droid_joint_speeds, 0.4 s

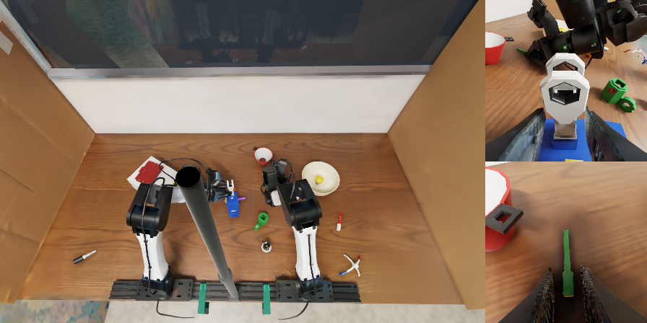R joints 15 125 57 30 26 20, 499 -193 14, 79 -24 -57, -29 -96 1, 28. L joints -9 118 56 18 69 31, 376 33 92, 10 -96 -26, -96 -16 23, 35. Camera -91 -44 1017, 55 2 -83, 1 -100 -1

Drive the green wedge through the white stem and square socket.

[0.00, 0.01, -0.02, 0.04, -0.01, 0.01, 1.00, 0.00, 0.00, 0.00, 0.01, -0.01, -0.01, 1.00]
